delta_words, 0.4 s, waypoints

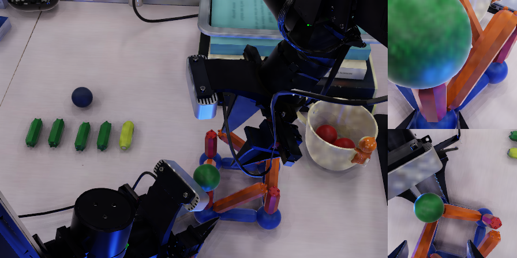R 49 465 363, -45 89 -9, -17 2 99, 49. L 12 590 339, 72 37 58, 63 0 -78, 34. Camera 609, 0 77 64, 100 0 0

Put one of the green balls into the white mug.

R left 29 down 40 near 18 ccw 6 tipleft 3 open 1 L left 2 away 3 ccw 1 close 34
